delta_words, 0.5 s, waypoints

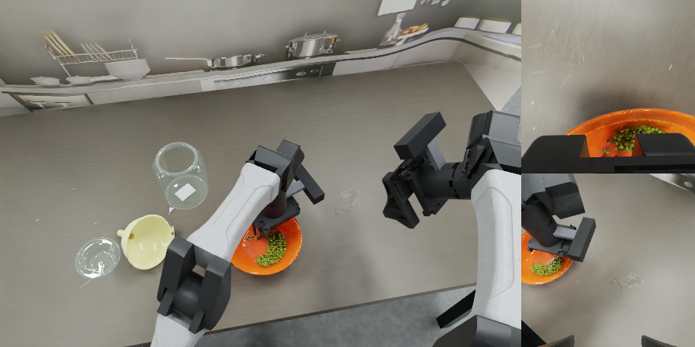R 257 611 368, -47 74 48, 70 -1 71, 74. L -7 800 395, 7 100 4, 50 0 -87, 11. Camera 824, 0 82 58, 100 0 0

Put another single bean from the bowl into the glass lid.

R right 0 L left 1 up 1 cw 1 close 11
